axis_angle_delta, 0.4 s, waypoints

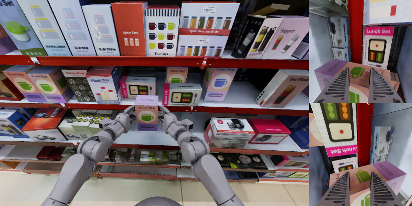R 592 -7 50, 88 34 -33, -35 2 -93, 60. L 595 150 50, 89 -30 -34, 35 -1 94, 59. Camera 70 27 585, 75 0 -66, 0 -100 0

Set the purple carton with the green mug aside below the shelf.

right position: -0.4 -0.1 -2.1; rotation: 0.27 -0.55 0.79 1.9; gripper: 5.9
left position: -0.2 -2.0 -2.2; rotation: -0.35 -0.67 -0.65 1.5; gripper: 6.0
